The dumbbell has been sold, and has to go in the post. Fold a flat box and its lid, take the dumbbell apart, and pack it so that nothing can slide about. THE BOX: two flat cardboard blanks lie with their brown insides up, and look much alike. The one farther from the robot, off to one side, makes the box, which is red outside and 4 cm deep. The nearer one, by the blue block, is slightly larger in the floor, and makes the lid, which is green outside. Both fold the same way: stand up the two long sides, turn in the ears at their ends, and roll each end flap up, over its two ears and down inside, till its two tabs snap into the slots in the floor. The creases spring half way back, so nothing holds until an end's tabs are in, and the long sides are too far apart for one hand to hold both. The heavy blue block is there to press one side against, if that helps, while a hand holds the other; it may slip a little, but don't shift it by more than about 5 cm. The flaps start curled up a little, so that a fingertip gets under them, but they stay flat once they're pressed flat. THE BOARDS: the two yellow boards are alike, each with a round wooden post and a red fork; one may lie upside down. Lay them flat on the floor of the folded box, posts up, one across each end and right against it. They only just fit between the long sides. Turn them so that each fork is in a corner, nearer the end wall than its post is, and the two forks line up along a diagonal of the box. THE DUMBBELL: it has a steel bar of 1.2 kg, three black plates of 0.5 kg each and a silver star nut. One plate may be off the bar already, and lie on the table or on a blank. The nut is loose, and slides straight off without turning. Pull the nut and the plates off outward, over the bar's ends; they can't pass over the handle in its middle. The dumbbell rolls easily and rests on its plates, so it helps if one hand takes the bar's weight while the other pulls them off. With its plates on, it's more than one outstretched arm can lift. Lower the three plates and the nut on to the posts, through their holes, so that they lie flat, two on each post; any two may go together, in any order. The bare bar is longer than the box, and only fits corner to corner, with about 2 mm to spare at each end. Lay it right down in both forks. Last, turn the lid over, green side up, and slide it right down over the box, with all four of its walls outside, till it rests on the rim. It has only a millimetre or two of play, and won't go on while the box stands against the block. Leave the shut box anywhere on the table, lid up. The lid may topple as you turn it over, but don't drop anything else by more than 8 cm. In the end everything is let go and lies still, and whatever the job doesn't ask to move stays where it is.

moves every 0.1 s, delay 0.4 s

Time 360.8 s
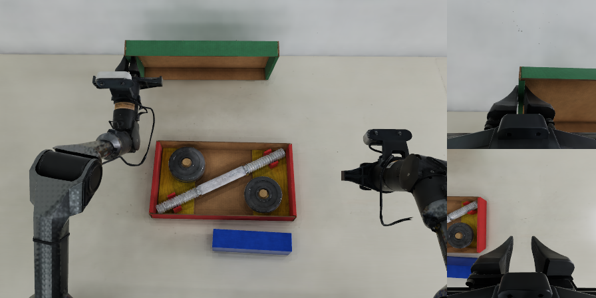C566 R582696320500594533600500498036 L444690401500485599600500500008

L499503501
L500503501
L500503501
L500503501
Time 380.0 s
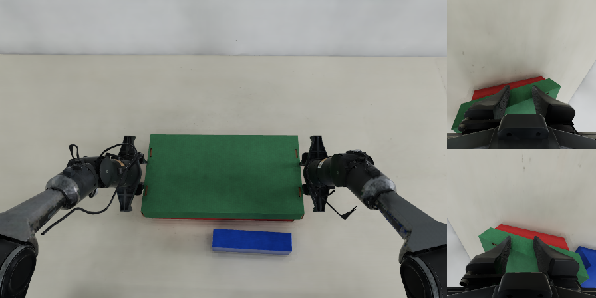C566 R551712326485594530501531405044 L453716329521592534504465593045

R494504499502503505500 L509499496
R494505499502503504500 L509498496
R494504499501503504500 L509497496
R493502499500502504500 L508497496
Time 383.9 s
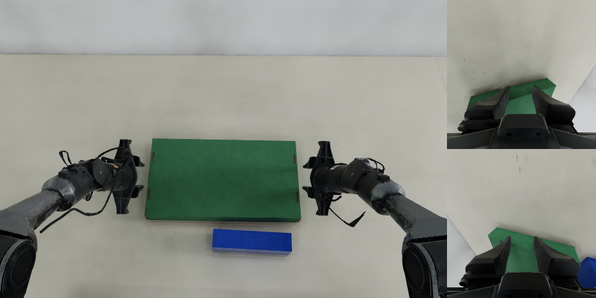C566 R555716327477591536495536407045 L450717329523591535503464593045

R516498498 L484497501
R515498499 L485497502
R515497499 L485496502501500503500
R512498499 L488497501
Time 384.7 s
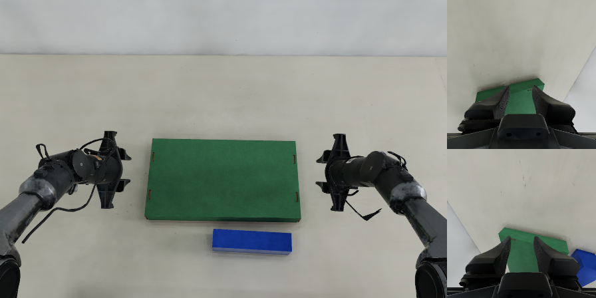C566 R560708327478591535495534406045 L444709329522591535503464593045

hold
hold
hold
hold
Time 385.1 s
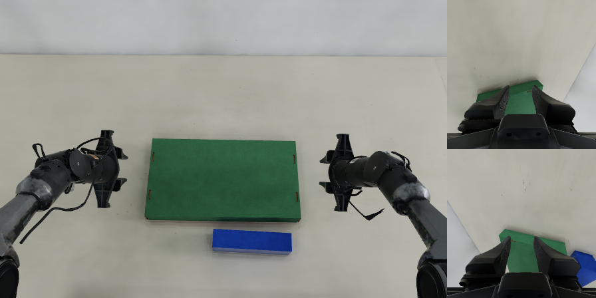C566 R562708326479592534495534406045 L443709329521591535504463593045

hold
hold
hold
hold
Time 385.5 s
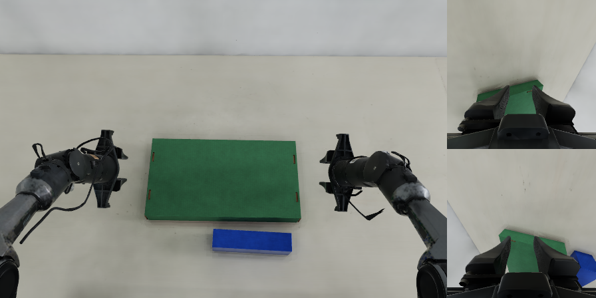C566 R562708327479592534495534406045 L443709330521591535504463593045

hold
hold
hold
hold
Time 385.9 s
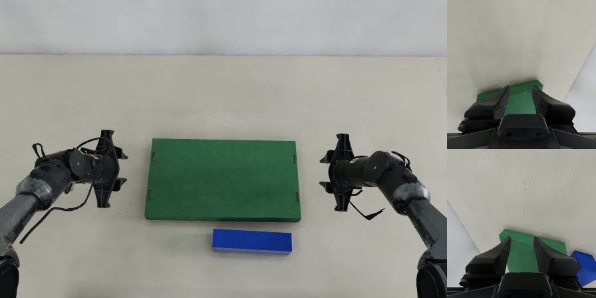C566 R562708327479591535495534406045 L443709330521591535504463593045

hold
hold
hold
hold
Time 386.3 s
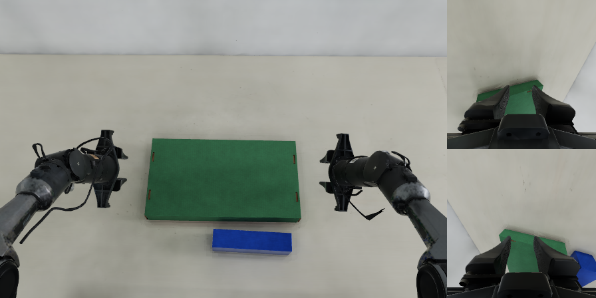C566 R562708327479591535495534406045 L443709330521591535504463593045

done
